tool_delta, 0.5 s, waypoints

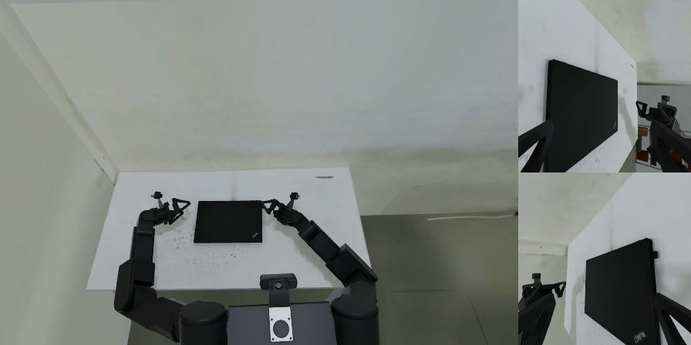R 29 1191 609, -70 42 57, 52 86 1, 98. L -345 1187 609, 76 42 50, 48 -88 0, 99. Camera 1322, -1 83 56, 100 1 0

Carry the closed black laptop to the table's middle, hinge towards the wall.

R498501502500498500502 L496500503500499500501
